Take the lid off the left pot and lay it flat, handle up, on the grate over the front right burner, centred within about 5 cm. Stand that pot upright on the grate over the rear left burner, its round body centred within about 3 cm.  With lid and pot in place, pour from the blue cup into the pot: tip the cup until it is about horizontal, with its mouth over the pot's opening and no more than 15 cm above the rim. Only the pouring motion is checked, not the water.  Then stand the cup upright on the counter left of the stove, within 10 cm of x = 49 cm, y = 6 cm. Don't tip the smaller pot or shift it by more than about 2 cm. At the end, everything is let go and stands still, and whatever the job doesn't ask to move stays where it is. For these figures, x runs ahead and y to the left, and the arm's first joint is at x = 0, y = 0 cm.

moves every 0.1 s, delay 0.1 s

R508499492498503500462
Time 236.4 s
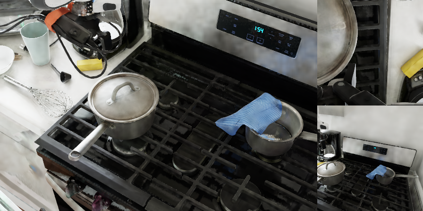C546 R457695489493598518419484557087e374590404

R516498484496506499462
R533496468492511498464
R546494455489516498474
R553492448487518498483
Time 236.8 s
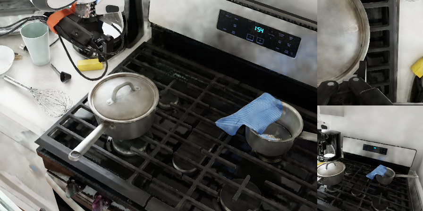C546 R460695486495599516421486560067e374590404

R555492447486519499492
R546493457488517499500
R537495467490514500500
R523497481493509500500
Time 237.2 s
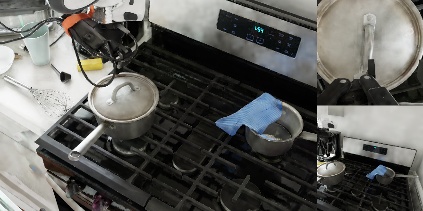C546 R475692470500600506433495574050e377590407

R513498490495505500500
R506498494496503500500
R503498495497502500500
R502497496497501501500
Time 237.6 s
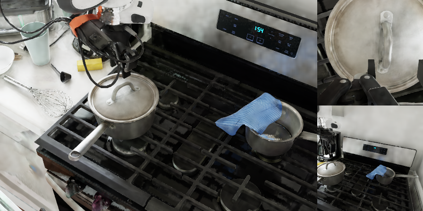C546 R480692466501600502438499579049e380590409

R502497496
R502497497
R502499498
hold
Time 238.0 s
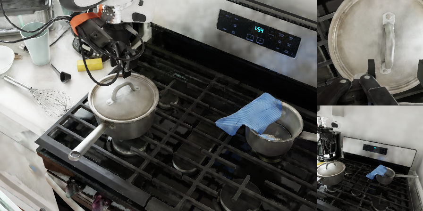C546 R480692465500600500439500579049e380590409

hold
hold
hold
hold
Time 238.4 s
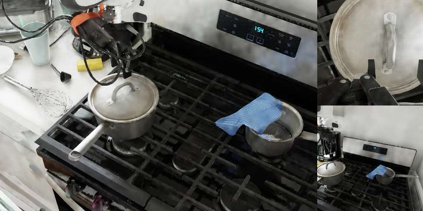C546 R481692465500600499439500579049e381590410

hold
R499510501
R499521503
R499538504
R500551506
R500551506
R500546505
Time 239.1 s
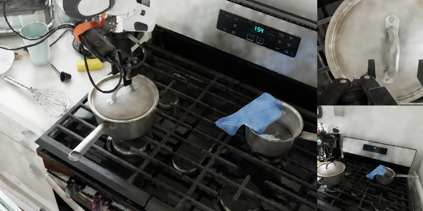C546 R481701465499600498439501579049e384590413

R500529505503501498500
R500515505503501498500
R499505505504501498500
R499501504504501498500
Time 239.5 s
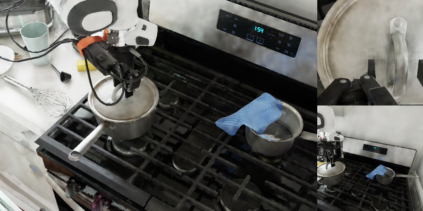C546 R481710466499600496438502579049e388591416

R498501504504501498500
R498501504504501499500
R497501503503501499500
R496500502
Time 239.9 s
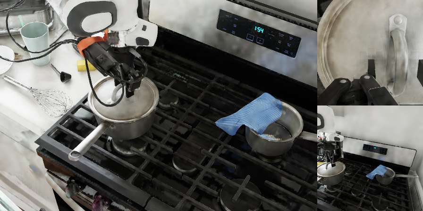C546 R481710466500600498439501579049e388591416

R497499501
R497498501
R498498501
hold
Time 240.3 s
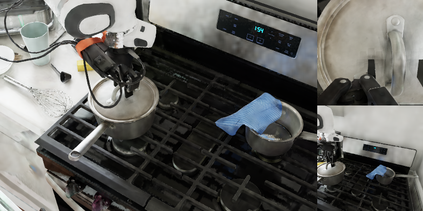C546 R481710467500600500440500580049e387591415

hold
hold
hold
hold
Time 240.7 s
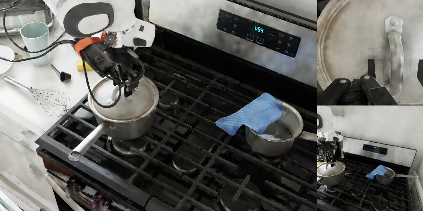C546 R480710467500600500439500580049e386590415

hold
hold
R501501500500499500460
R501501500500499500460
